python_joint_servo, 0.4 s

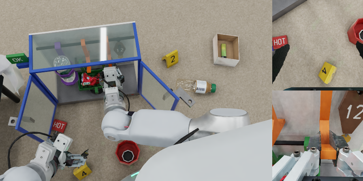R joints -26 87 -51 59 50 16 66, 603 40 205, 95 -12 -28, -12 -99 1, 14. L joints -32 -18 121 -118 -67 1 -15, 316 227 201, 43 -38 -82, -67 -74 0, 100. Camera 103 66 1172, 34 -9 -94, -25 -97 0
right.servo_j([-0.445, 1.527, -0.895, 1.033, 0.878, 0.283, 1.152])
right.gripper.move(0.014)
left.servo_j([-0.551, -0.314, 2.115, -2.054, -1.167, 0.015, -0.267])
left.gripper.move(0.100)

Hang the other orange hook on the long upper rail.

right.servo_j([-0.448, 1.530, -0.897, 1.023, 0.871, 0.294, 1.151])
right.gripper.move(0.030)
left.gripper.move(0.101)
